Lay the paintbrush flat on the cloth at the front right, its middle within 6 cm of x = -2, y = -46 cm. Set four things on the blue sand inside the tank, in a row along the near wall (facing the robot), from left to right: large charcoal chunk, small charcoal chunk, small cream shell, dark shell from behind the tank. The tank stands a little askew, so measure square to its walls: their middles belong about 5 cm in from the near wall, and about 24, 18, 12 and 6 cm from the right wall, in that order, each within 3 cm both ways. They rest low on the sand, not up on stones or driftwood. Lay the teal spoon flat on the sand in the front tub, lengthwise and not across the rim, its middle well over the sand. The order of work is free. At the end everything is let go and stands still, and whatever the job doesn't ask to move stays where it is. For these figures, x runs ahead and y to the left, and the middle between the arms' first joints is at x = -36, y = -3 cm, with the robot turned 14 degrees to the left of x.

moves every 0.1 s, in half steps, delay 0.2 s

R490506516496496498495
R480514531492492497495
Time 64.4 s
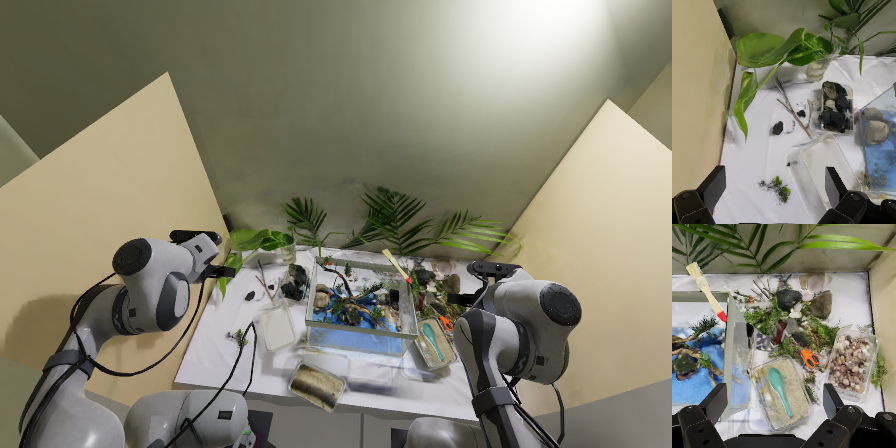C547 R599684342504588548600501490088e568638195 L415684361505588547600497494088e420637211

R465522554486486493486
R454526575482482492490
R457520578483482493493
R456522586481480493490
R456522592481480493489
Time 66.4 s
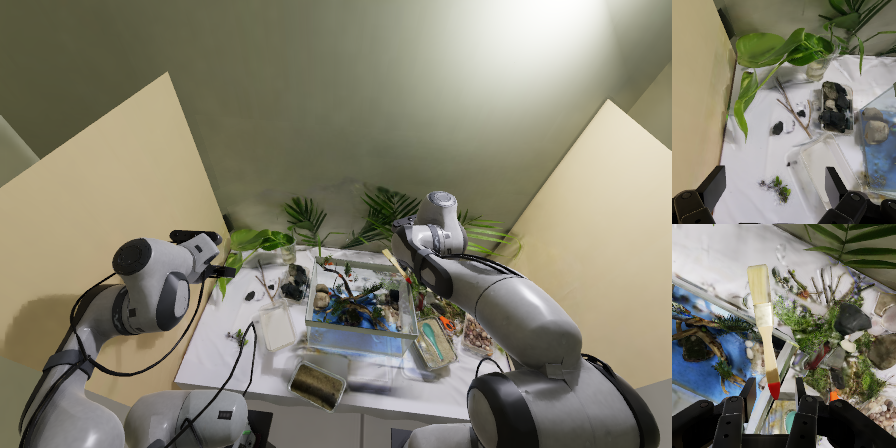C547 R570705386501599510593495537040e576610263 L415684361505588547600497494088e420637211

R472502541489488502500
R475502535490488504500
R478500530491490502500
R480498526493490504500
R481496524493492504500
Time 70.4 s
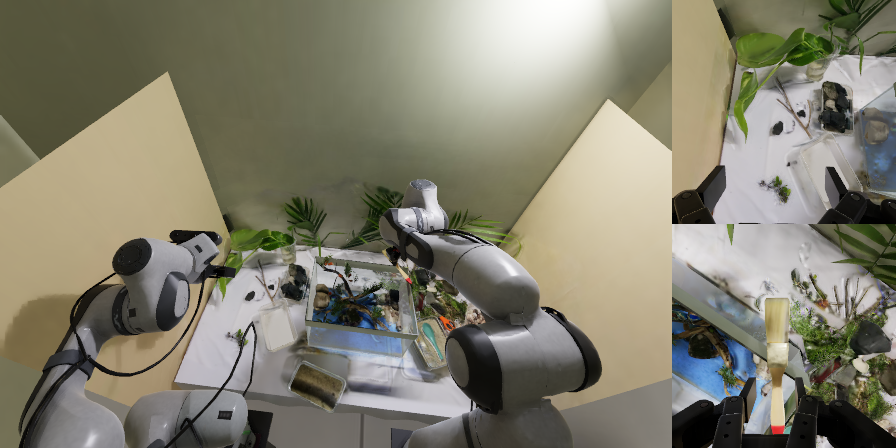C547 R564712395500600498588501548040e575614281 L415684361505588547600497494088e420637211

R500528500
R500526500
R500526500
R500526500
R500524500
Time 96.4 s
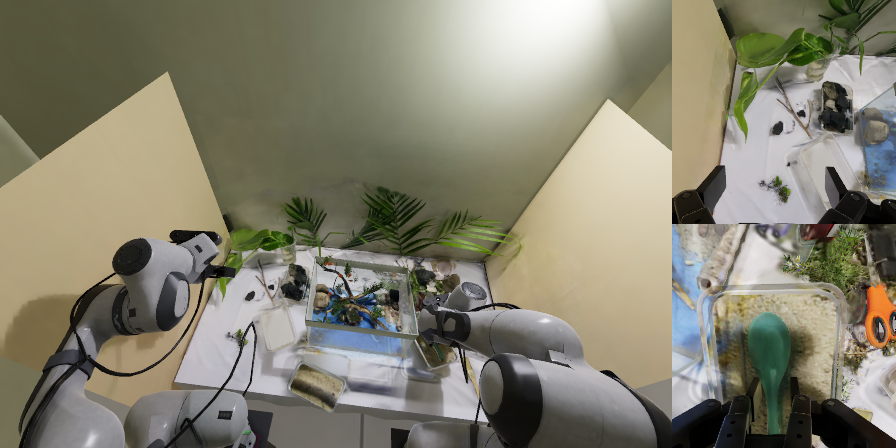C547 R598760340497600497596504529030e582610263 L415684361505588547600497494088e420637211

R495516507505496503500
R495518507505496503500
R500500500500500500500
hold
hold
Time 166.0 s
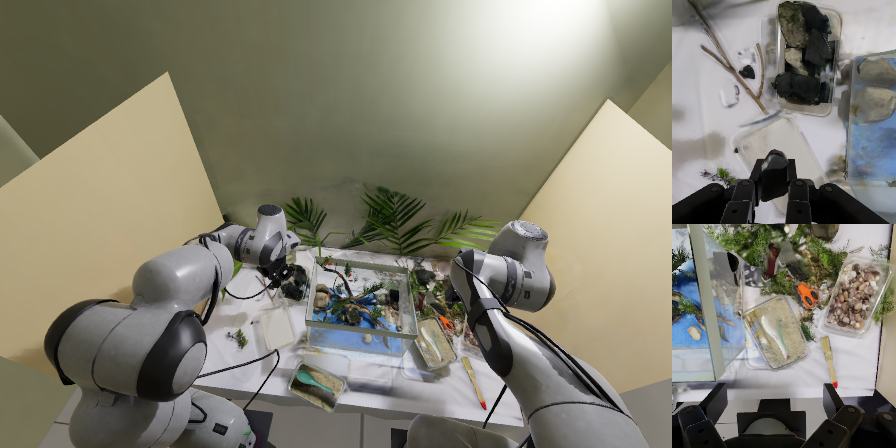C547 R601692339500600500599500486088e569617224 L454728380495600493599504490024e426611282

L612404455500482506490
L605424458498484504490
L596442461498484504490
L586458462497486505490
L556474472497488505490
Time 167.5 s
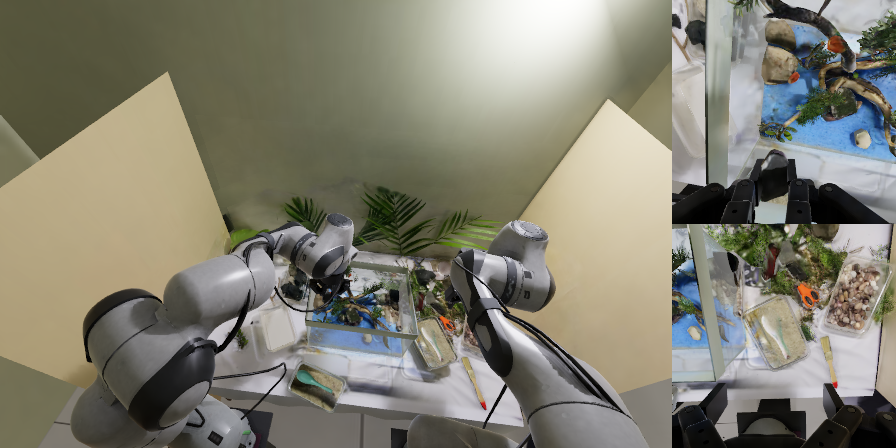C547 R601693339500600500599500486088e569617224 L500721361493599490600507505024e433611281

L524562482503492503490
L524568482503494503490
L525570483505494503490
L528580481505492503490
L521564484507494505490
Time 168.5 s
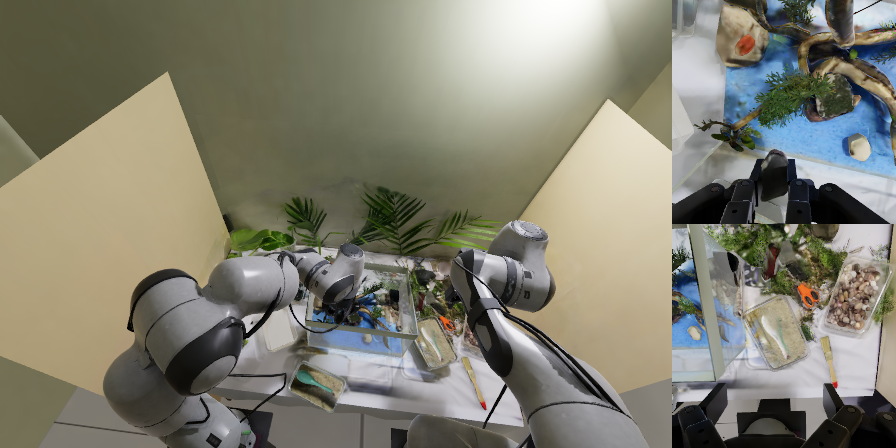C547 R601693339500600500599500486088e569617224 L510746354494599489599507508024e441615293

L512576489504496505490
L505568493504496505490
L502558499505496503490
L498552501505496503490
L496544501505496503490
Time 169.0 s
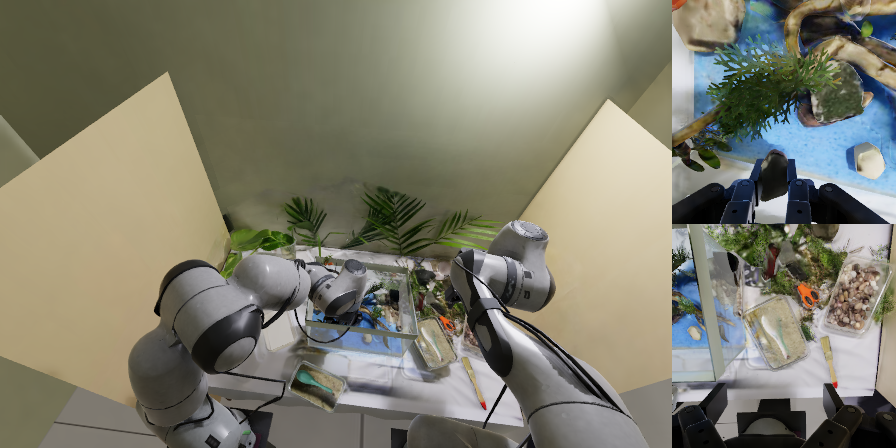C547 R601693339500600500599500486088e569617224 L513761350493599488599508509024e446619301

L496538501507496505490
L494532502508498503490
L494526502508498503490
L494522502507498505490
L494520502505498503490
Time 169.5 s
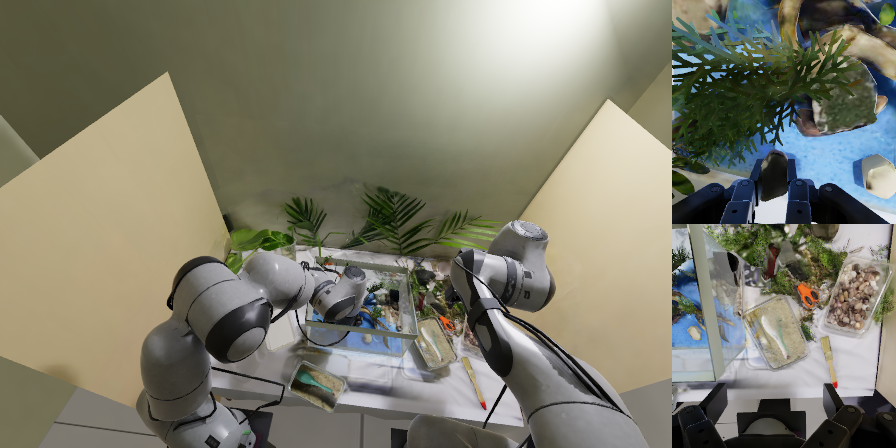C547 R601693339500600500599500486088e569617224 L513769350494599488599508510024e449622305

L493520504505496503490
L494522505505496503490
L493518504507498505490
L495512504507498505490
L495506504508498503490
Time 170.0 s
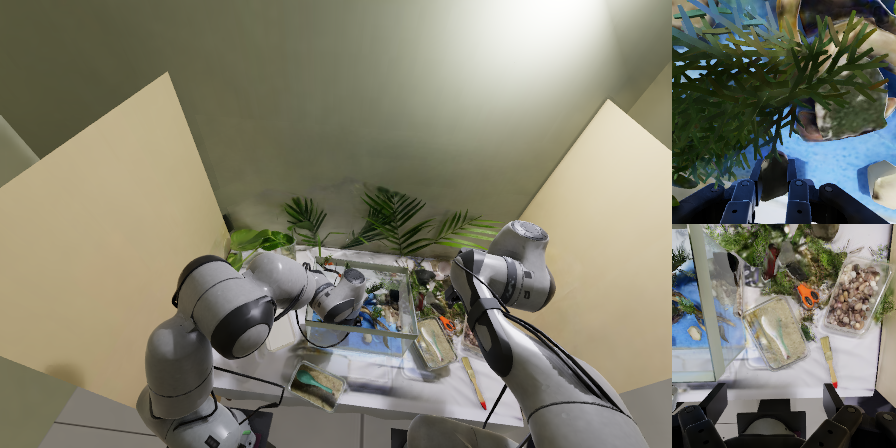C547 R601693339500600500599500486088e569617224 L513772349494599488599508510024e450623307

L497502505507498502490
L497500505507498502490
L494502505505498503490
L493502504505498503490
L493502504505498503490
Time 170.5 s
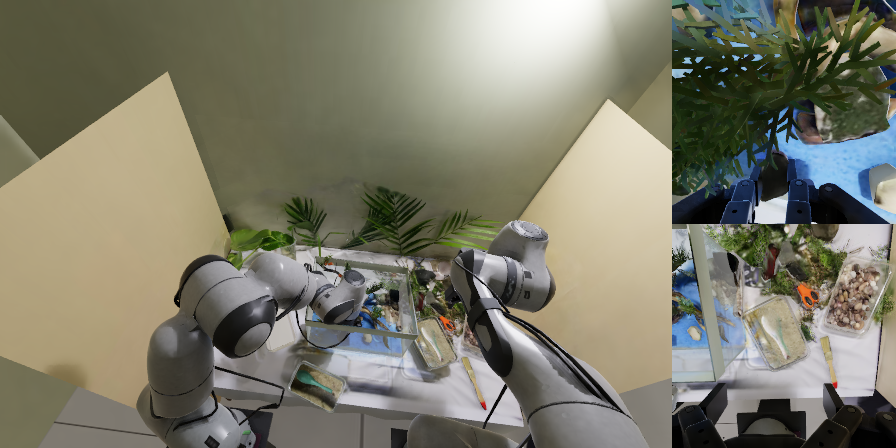C547 R601693339500600500599500486088e569617224 L513773349494599488599508510024e450624308

L493502504505498503490
L493502504505498503490
L493502504505498503490
L494500502505498503490
hold
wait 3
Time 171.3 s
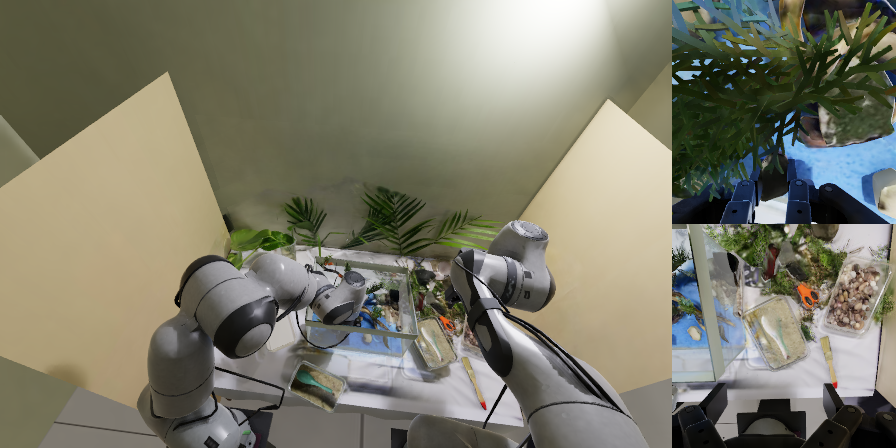C547 R601693339500600500599500486088e569617224 L513774350492599490599509510024e451624307

hold
L497496500500500500514
L499496498500500500510
L499496498500500500510
L499496498
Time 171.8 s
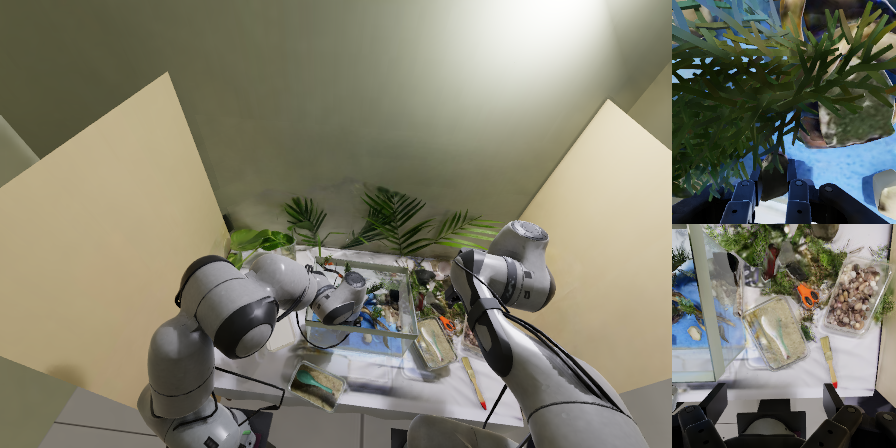C547 R601693339500600500599500486088e569617224 L513774350492599490599509511028e451624307

L500474500
L500452503
L501414507
L497382508500502500500
L488356513497512497500
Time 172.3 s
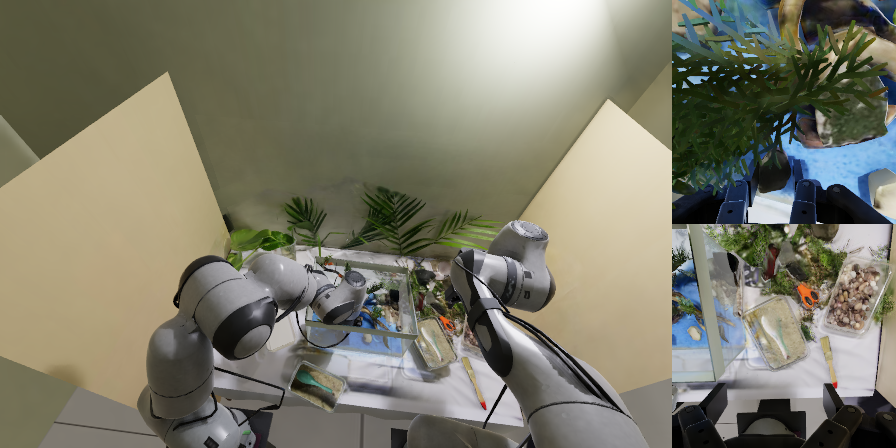C547 R601693339500600500599500486088e569617224 L513772351493599492599508511034e450623306

L479340521498522494500
L467338532496532490500
L458342537495538488500
L454348538495542488500
L454352538497544487500
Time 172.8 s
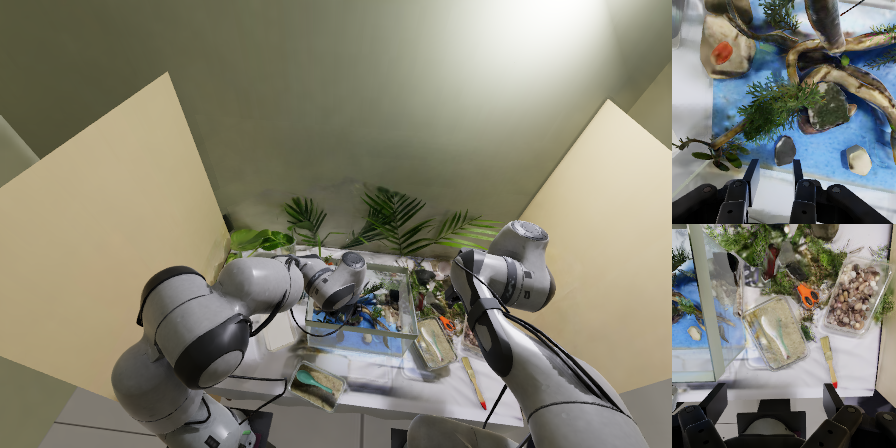C547 R601693339500600500599500486088e569617224 L511748357495600495600505503034e441615293

L451356541497546487500
L449360542498548486500
L437370547498550486500
L427380551500552484500
L421416546498548486504
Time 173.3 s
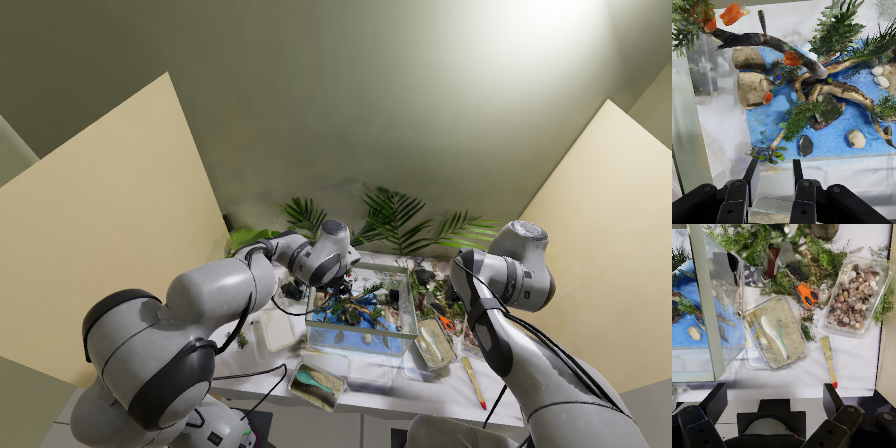C547 R601693339500600500599500486088e569617224 L501722367501600499597499478034e432611280

L418446540497544487500
L421472535496540490500
L424500529496536490500
L425520524496532490500
L423534522498530491500
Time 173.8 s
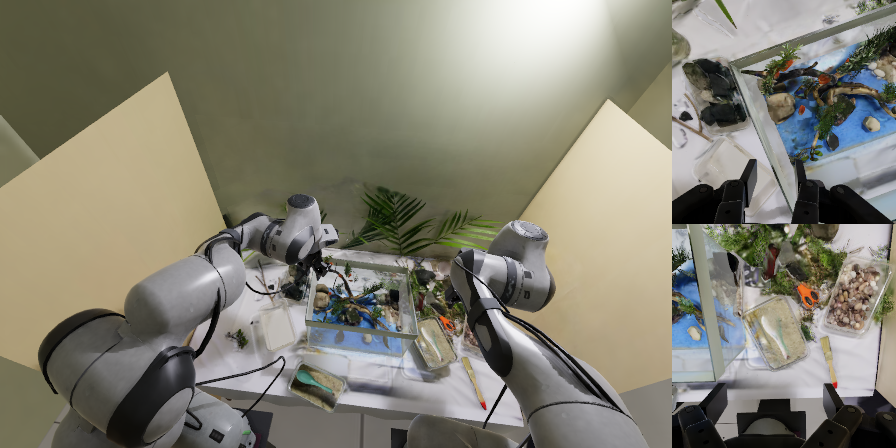C547 R601693339500600500599500486088e569617224 L485709378507600502589495454038e426610274

L448528514498524491500
L454534517501524492500
L456542523502524490500
L449554529504526489500
L460546522502520490500
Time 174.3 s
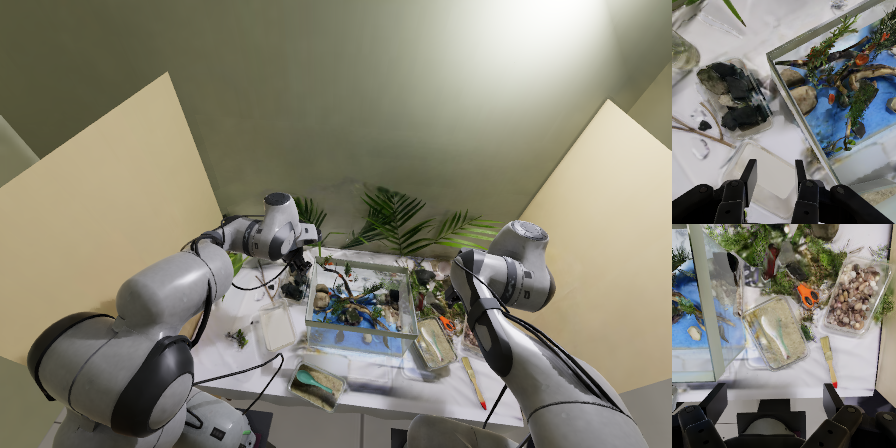C547 R601693339500600500599500486088e569617224 L472714382510600501581493442038e425610275

L460554524502522490505
L460558527502524490505
L456568531502526490500
L466554525501520492500
L466560528501520492500
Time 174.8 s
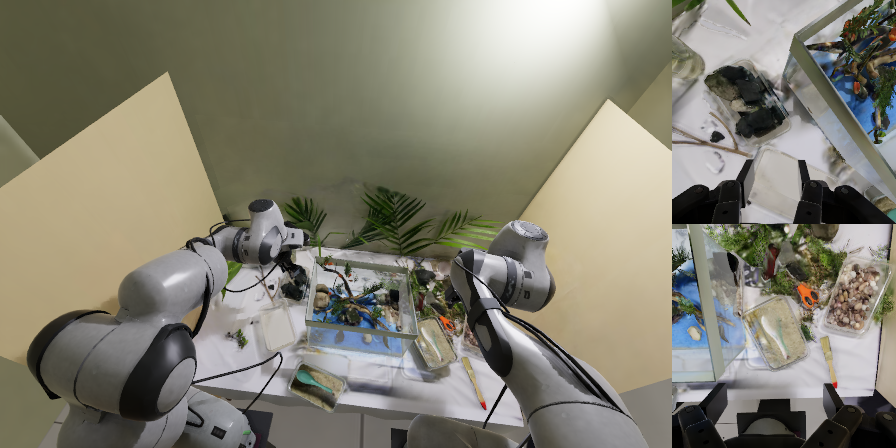C547 R601693339500600500599500486088e569617224 L462722386513599503573492432043e424610278

L465564530503522492500
L460574533505524490500
L467562526502520493500
L466566528502520493500
L465568530503522492500
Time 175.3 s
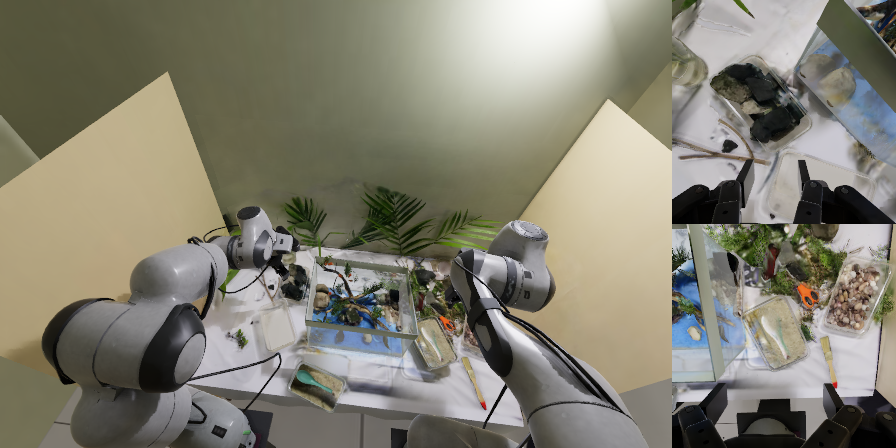C547 R601693339500600500599500486088e569617224 L454733391517599504565492425043e425611285

L461576534505524490500
L468562528502518493500
L464568529503518495500
L465570533505522493500
L462576539506524492500
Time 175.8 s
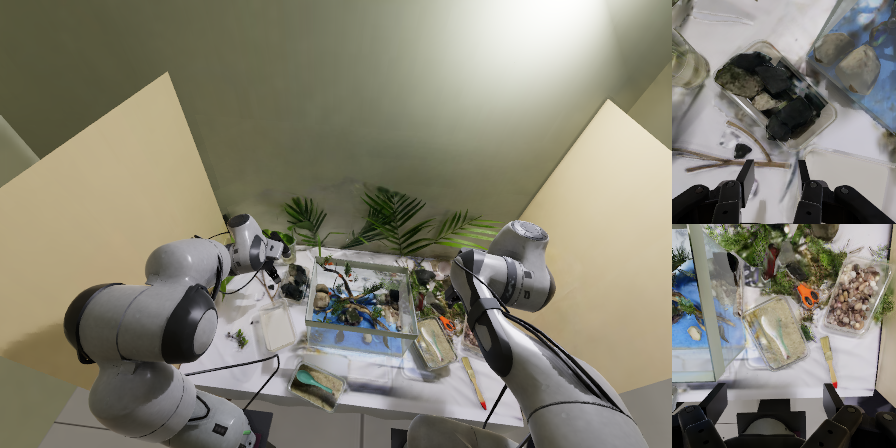C547 R601693339500600500599500486088e569617224 L446744395519598504557492418043e426613294

L468562533505520493500
L469560535503518495500
L476552537503516495500
L479548537503516492500
L481546536503514492500
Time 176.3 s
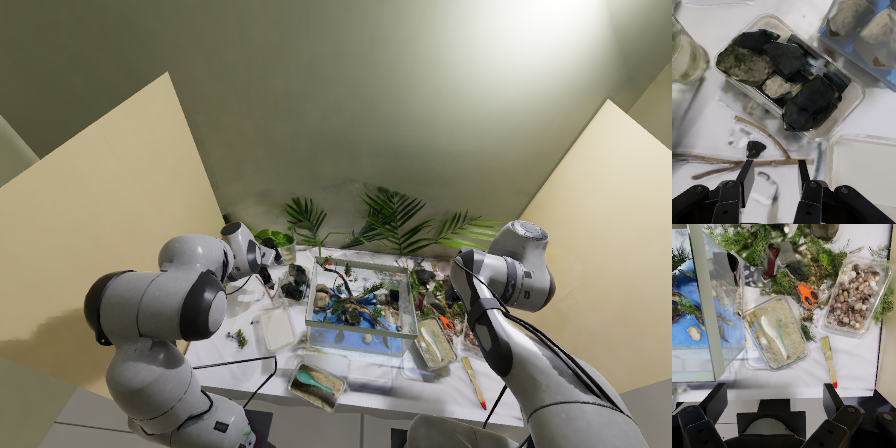C547 R601693339500600500599500486088e569617224 L439755397521598506548494413043e426616302

L485542532502514493500
L494532527502510493500
L500526524502510493500
L503522524502508493500
L501522523503508495500
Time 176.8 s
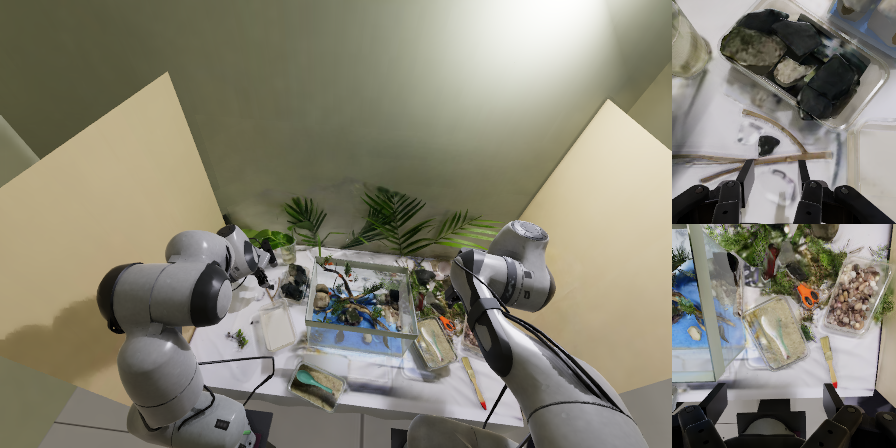C547 R601693339500600500599500486088e569617224 L434761400523597506543495410043e426619308

L500524524503508495500
L499526523502508493500
L500526521502508493500
L502520520500506494500
L506516519500506494500
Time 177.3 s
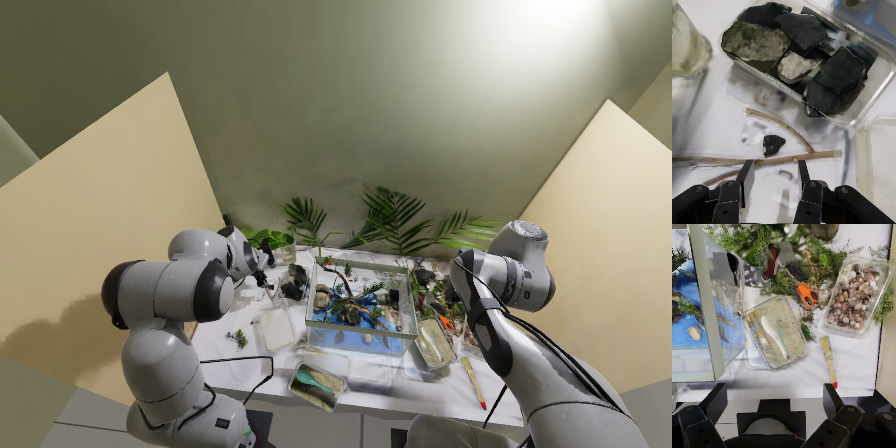C547 R601693339500600500599500486088e569617224 L433763401523597506540496409043e426620311

L507512517500504494500
L509510516500504494500
L508510515500504494500
L508510515500504494500
L509510513500504494500
L509510513500504494500
L509510513500504494500
L508510515500504494500
L508510515500504494500
L506508513500504494500
